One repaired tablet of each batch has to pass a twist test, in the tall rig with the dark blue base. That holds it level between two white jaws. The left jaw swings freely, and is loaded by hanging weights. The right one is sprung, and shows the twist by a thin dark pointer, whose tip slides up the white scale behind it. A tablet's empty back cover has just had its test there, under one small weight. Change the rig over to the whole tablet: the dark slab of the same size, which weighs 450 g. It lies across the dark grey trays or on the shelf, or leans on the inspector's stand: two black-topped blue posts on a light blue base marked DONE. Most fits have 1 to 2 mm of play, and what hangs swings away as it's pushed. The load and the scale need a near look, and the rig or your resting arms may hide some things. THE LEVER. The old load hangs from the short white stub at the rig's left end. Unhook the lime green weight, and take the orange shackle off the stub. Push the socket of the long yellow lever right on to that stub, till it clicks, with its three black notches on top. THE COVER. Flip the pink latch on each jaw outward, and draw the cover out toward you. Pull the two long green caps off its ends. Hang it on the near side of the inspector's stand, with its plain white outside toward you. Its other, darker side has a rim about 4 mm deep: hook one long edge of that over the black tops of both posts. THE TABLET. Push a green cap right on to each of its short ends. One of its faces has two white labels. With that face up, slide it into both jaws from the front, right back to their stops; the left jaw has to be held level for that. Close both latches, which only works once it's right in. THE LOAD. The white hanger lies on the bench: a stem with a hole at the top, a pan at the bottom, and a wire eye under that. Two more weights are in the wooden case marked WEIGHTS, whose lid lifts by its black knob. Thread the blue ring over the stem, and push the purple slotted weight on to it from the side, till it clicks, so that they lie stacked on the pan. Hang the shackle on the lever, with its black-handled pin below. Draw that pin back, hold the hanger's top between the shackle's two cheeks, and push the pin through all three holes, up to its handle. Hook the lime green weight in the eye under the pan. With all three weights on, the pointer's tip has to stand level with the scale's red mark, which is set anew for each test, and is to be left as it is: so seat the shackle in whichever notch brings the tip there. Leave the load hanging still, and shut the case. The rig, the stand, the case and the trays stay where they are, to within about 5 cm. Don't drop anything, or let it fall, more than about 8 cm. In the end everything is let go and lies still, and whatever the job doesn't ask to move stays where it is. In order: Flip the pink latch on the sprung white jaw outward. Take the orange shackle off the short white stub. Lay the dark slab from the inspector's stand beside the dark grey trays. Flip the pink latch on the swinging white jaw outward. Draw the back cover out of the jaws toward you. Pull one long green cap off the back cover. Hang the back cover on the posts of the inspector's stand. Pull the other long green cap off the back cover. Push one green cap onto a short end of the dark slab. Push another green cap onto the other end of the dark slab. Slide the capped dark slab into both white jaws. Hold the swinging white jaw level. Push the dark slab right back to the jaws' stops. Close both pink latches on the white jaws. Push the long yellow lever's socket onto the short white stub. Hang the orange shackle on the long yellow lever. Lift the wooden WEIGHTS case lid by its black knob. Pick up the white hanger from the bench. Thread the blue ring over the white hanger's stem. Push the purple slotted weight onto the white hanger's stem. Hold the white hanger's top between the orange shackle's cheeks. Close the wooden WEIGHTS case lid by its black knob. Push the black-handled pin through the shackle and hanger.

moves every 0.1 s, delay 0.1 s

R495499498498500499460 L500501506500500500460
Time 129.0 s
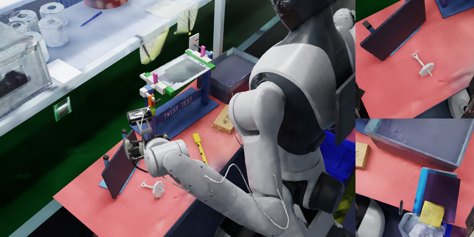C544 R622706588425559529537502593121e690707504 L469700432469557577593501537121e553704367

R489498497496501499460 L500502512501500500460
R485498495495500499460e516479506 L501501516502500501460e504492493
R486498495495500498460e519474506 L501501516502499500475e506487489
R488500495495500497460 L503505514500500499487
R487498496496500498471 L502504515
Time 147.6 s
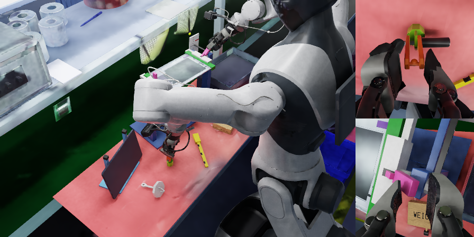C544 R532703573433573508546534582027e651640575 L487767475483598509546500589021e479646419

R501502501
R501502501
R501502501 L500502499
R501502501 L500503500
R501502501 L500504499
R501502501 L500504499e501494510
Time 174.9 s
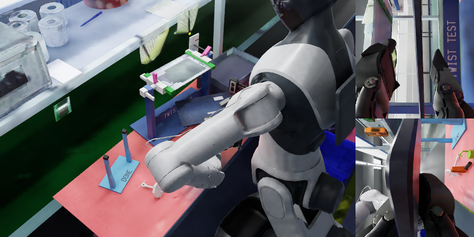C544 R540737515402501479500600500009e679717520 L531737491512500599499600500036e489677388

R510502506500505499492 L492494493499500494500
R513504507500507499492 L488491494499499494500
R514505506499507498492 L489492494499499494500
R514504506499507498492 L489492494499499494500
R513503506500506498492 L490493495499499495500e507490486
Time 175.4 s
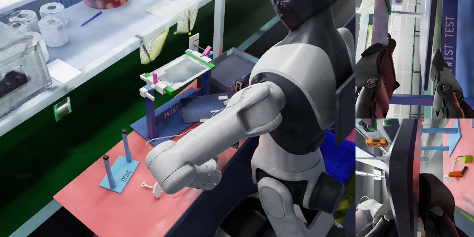C544 R545738517401502489502600499009e684713518 L526734487512502599510600497036e491671383

R513504505500506498492 L489492495499498495500e508489486
R513504506500506498492 L488492495498498494500
R514504506500506498492 L489491495498499494500
R514503506500507499492e510490486 L489491495499499494500
R514504506500507499492e509490485 L489491494499499494500
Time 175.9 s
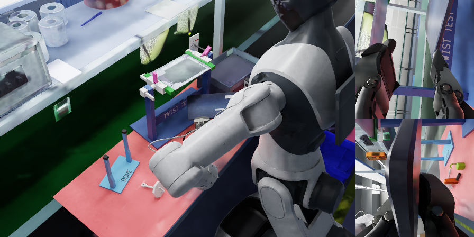C544 R552739520400505501505600498009e689708514 L521730484510504599521598494036e494665377

R512504506499507498492 L489492495499499495500
R512503506500506498492 L489493497499498495500
R513502506500506499492 L489492498499498495500
R513503507500507499492 L489491498499498495500
R513503507500507498492 L488491498499498495500
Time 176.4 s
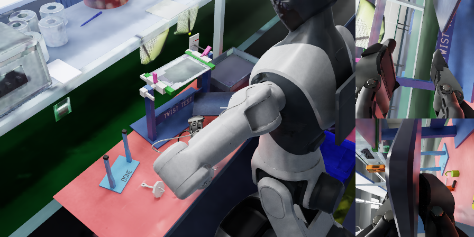C544 R559740524401507512506600497009e693703509 L516727482508506600532595492036e497660372

R513503507500507498492 L488491499499498495500
R513502506500506499492 L488491499499498495500
R513503506500506499492 L489491500499498495500
R513502508500506498492 L489491501499497495500
R514502508500506498492 L490491502500497496500
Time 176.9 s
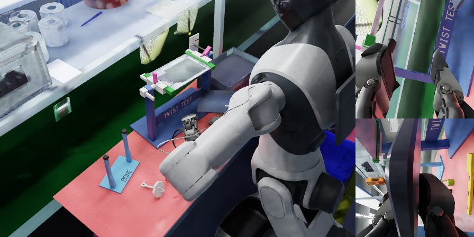C544 R565742527403509523508600496009e696698504 L510724481505509600542590490036e501656369

R513501508501506499492e504491486 L491492502500498496500
R513502507501506499492e503492485 L490493502499498495500
R513502508500507499492 L489492502499498496500
R512502507500506499492 L491492502499498497500
R511501507501505499492 L492492503499498497500
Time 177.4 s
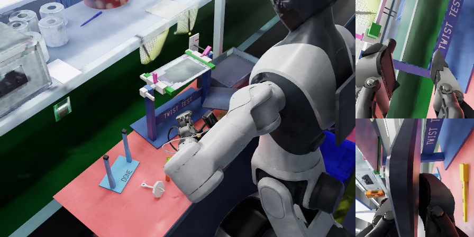C544 R572742531406511534510599495009e698694499 L506721481501511599550586490036e504654366

R512500508502505499492 L492492504500498496500
R512500509501505499492 L491492504500497496500
R513501509501505499492 L491493504499497497500
R513501509501506499492 L491493505499497497500
R513501509501506498492 L490493505499497496500
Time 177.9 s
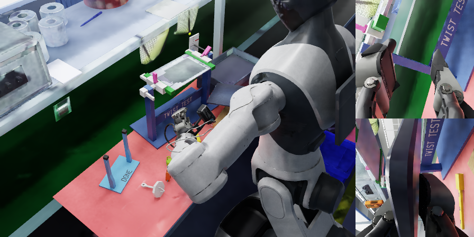C544 R578742535410511542510599495009e699690496 L502718483497513599557582491036e506652365

R513501508501505499492 L491493504499498496500
R509500506501503499492 L493494503
R508502507501504499492e499498490 L493493504499498498500
R508502511502505499492e498499488 L492493504499497496500
R509502513502506499492 L491492505499497496500e499495501
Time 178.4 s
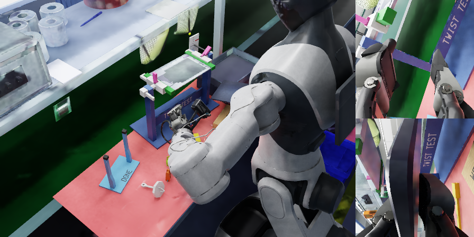C544 R583742538413512549511599495009e700688493 L498716484495516599562578490036e507652364

R510502513502506499492 L490493505499497496500e499495501
R510501512502506500492 L492495504498497496500
R510502512502506499492 L491494504498497496500
R510502512501505499492 L491492504499497497500
R504503513501505500492 L491492504500497497500
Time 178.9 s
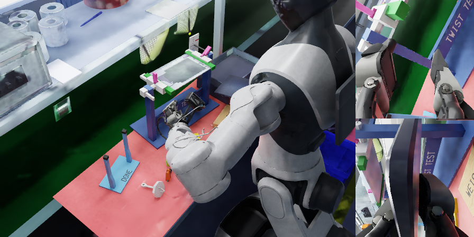C544 R588742545420511558511599496009e698688489 L493713487490520597570571492036e507650364

R499504514501505500492 L491493505499498496500
R496504515501505501492 L491493505499498496500
R496504514501504501492 L490492505499497497500
R496504514501504501492 L491493504499497496500
R496504515501505501492 L491492504499497496500
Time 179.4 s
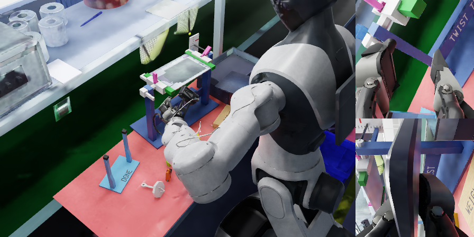C544 R587744551424509564509600497009e696692488 L489711488488523597575566494036e508650363

R496504515501505501492 L491493504499497497500
R497503509 L495494504
R495503507501502500492e492510494 L496495504499499498500
R492504509e490513494 L496495504498498496500
R490504511501502501492 L494493505499497496500
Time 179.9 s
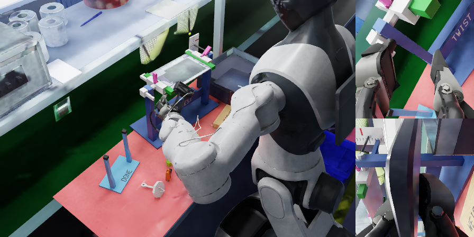C544 R585745557428507569507600497009e692698487 L486709490485527595580560496036e508650363

R491503513501503502492 L494494505499498497500
R490504512501503501492 L494494505499498497500
R489504511501503501492 L494494505499498496500
R489504511 L495494505499498496500
R492503508501501501492 L496495504
